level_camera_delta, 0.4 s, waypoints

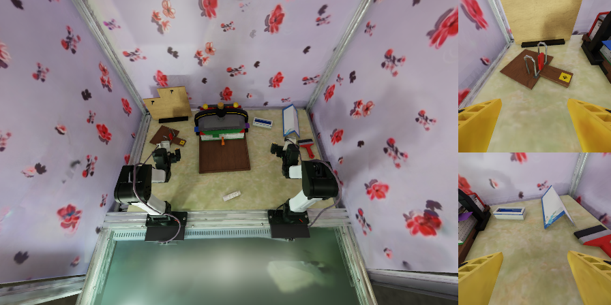R 316 876 558, 7 42 91, 99 6 -10, 93. L -356 890 528, -22 46 86, 98 11 19, 93. Camera 963, 0 86 50, 100 0 0

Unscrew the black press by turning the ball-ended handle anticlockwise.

L516478524504519515490
